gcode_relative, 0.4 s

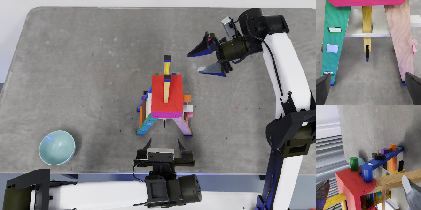R 423 -93 241, -5 85 -52, -9 -52 -85, 80. L 205 0 137, 87 -1 -49, -1 -100 0, 79. Camera 13 15 839, 41 1 -91, 2 -100 0

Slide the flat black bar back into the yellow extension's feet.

T1 G91 G1 X0.3 Y-4.5 Z1.1 A0.1 B0.1 C-0.3 S80.2
T2 G91 G1 X-4.0 Y0.4 Z2.6 A0.0 B0.0 C0.0 S79.6
